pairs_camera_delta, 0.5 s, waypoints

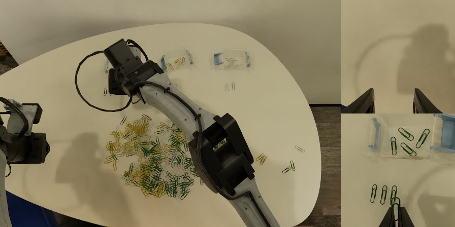R -139 -87 933, -34 -5 94, 94 0 34, 7. L -319 84 780, 5 12 99, 100 0 -5, 39. Camera 853, -4 -44 -90

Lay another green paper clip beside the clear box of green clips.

R: position x=-6 y=+16 z=+33 rotation rx=+0.7 ry=+0.2 rz=-1.6 grip=-1 | L: position x=-1 y=-1 z=+0 rotation rx=-0.7 ry=+0.1 rz=+0.1 grip=+1
